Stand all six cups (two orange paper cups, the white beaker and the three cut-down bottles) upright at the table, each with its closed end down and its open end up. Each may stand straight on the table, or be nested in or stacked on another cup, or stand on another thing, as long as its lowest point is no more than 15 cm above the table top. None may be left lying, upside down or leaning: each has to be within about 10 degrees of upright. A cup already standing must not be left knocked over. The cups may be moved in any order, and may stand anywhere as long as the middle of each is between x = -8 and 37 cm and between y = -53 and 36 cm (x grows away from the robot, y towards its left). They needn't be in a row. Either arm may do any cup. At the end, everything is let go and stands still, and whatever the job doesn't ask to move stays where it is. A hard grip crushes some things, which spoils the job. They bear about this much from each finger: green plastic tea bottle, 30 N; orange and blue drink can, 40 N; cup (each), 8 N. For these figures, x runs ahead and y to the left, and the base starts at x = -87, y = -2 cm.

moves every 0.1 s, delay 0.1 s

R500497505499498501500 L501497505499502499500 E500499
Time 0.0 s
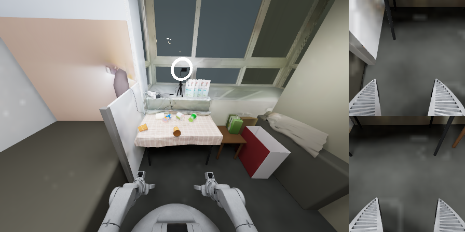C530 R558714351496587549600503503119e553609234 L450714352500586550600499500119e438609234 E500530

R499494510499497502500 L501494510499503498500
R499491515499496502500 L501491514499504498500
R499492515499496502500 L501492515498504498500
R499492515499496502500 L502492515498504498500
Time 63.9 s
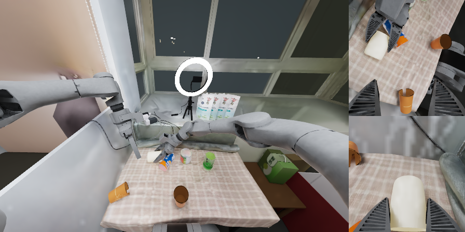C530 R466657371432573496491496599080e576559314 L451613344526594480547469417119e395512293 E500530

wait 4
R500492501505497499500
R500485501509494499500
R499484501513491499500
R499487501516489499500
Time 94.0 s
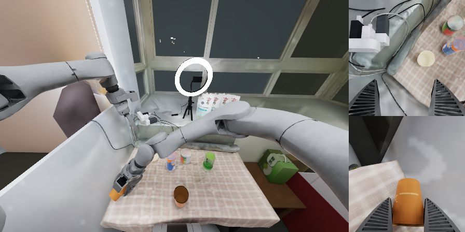C530 R430653316446584496422452541069e556551318 L435595382515598516560504420119e397507294 E500530

R503496503514488504500
R503496503515488503500
R503497504515488503500
R503497504515488502500
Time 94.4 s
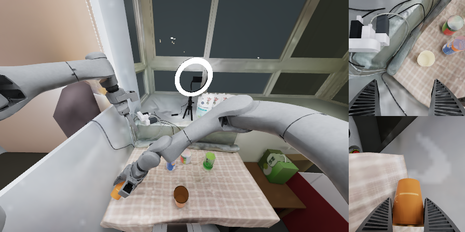C530 R431652317441581503420442516069e558546320 L435595382515598516560504420119e397507294 E500530

R504497504515489502500
R503496504515489502500
R503497504515489501500
R502497505516489501500
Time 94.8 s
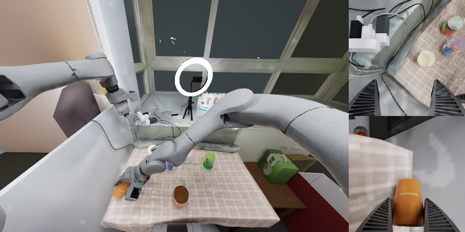C530 R432651319438578510422439490069e558540321 L435595382515598516560504420119e397507294 E500530

R502497504516489501500
R502497504516489500500
R502497504516489500500
R502497504517490500500
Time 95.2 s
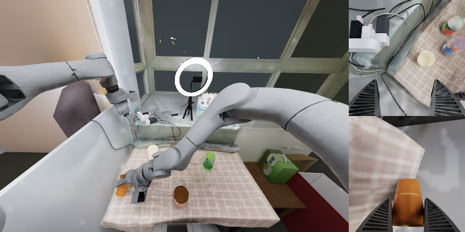C530 R434651320435574517426443464069e556535321 L435595382515598516560504420119e397507294 E500530

R503497503517490500500
R503497503516490499500
R503498504514491499500
R501498503510494499500e499502500
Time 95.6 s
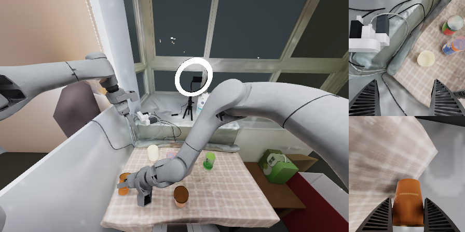C530 R435650322432569524432454443069e551531320 L435595382515598516560504420119e397507294 E500530

R502499503510495499500e501505500
R504501502510495498500
R504502501510495498500
R501499501506497499500e501504500
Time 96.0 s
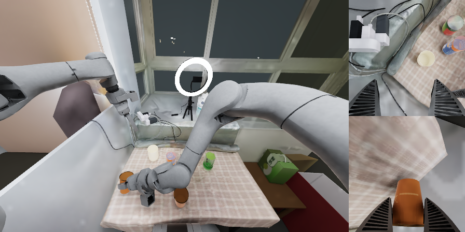C530 R435649323431567528437464431069e549531320 L435595382515598516560504420119e397507294 E500530

R501499501507497499500e504506501
R504502501508496498500
R504502501509495498500
R501500502507496499500
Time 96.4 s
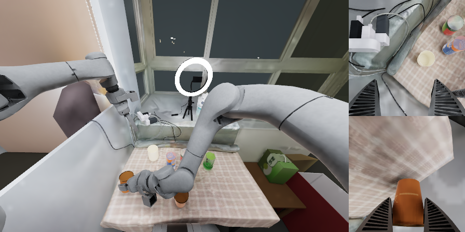C530 R436649323430564532441473424069e548532320 L435595382515598516560504420119e397507294 E500530

R501499503509496499500e503507500
R502498504512495498500e503509500
R506504503510496497500
R504503502512494496500
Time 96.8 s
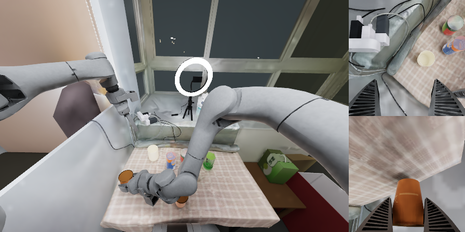C530 R436648324429561536446485417069e547533320 L435595382515598516560504420119e397507294 E500530

R502499502516493496500
R500497502511495498500e498504499
R498498500503498500500e508507502
R503503503
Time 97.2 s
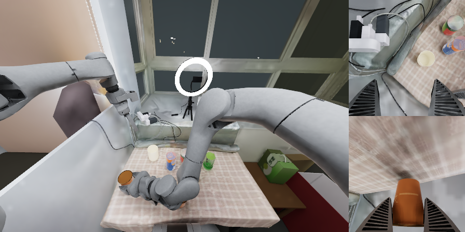C530 R436647324428557539452500412069e543533319 L435595382515598516560504420119e397507294 E500530

R502502501
hold
hold
R501507500
R501513500
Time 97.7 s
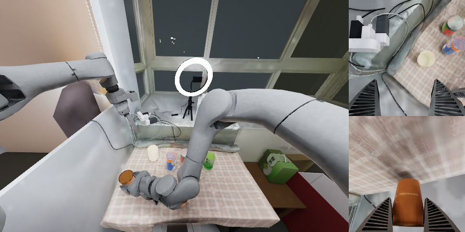C530 R437648325428557540452500412069e545535319 L435595382515598516560504420119e397507294 E500530

R501513498500500499500
R499510497e516520501
R500511498e521523501
R505513503
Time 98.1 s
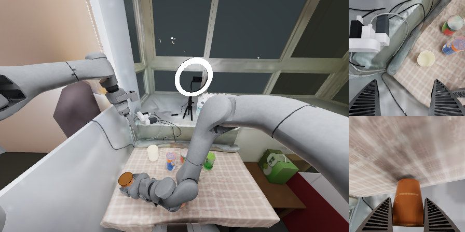C530 R436652324428558539453501412069e547540319 L435595382515598516560504420119e397507294 E500530

R502509501
R500504500500500500535e509509500
R500502499500500500535e509507500
R502501501500500500520
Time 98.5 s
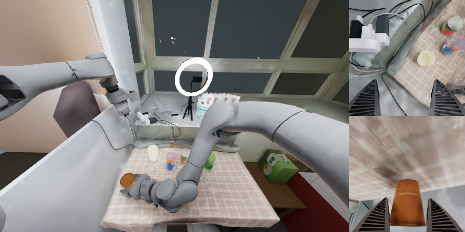C530 R437655324429558539452501412092e551545319 L435595382515598516560504420119e397507294 E500530

hold
hold
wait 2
R504485497
R509469495
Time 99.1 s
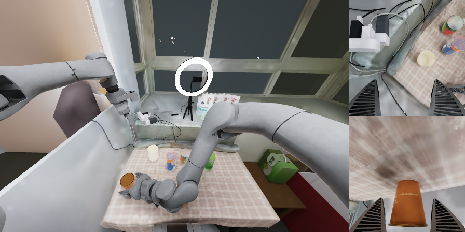C530 R438654324429558539452500412102e552544319 L435595382515598516560504420119e397507294 E500530

R511454496
R513447497e519460506
R514447514498506502500e527463504
R516452531495511503500
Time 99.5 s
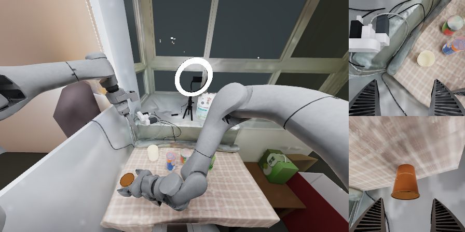C530 R442638321429558539451499413102e557531321 L435595382515598516560504420119e397507294 E500530

R516453539494513504500
R515453538494512504500
R509471524496507503500
R503488510
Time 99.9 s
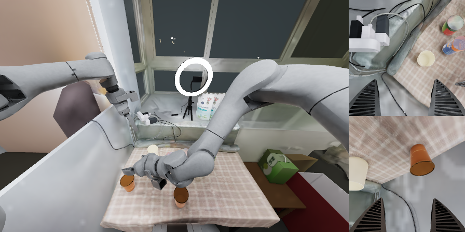C530 R447621334432558545439489422102e568520321 L435595382515598516560504420119e397507294 E500530

R501498501
hold
hold
hold
hold
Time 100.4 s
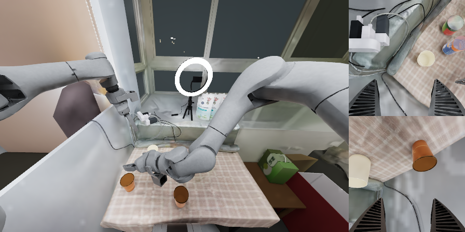C530 R448619335432558545438489422102e570519321 L435595382515598516560504420119e397507294 E500530

hold
hold
hold
hold
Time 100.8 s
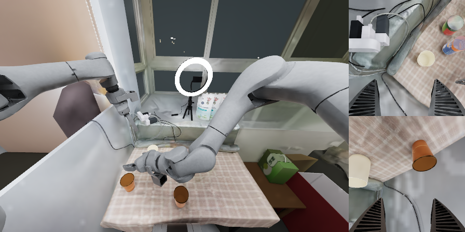C530 R448619335432558545438489422102e570519321 L435595382515598516560504420119e397507294 E500530

hold
hold
hold
hold
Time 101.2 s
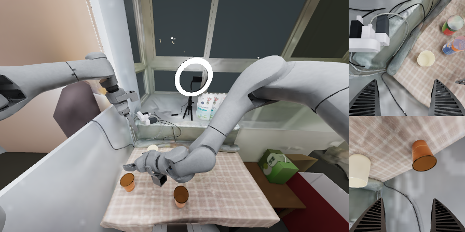C530 R448619335432558545438489422102e570519321 L435595382515598516560504420119e397507294 E500530

hold
hold
hold
hold
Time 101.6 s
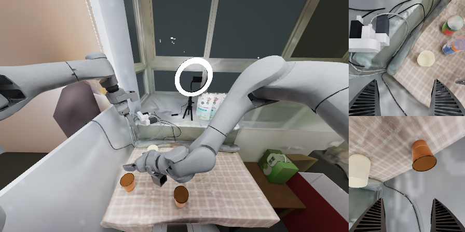C530 R448619335432558545438489422102e570519321 L435595382515598516560504420119e397507294 E500530

done
